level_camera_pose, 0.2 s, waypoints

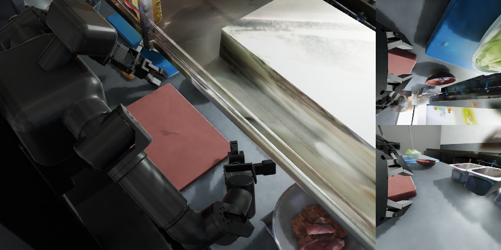R 173 1129 665, 2 55 83, 11 83 -55, 65. L -111 1127 1025, 82 55 -17, 51 -83 -23, 66. Camera 1171, 0 82 57, 100 0 0
R543782416502555583511583445065 L472782506582555483551417477066

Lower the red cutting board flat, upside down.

R544782415502556583510583444064 L471782508581556484552418477065
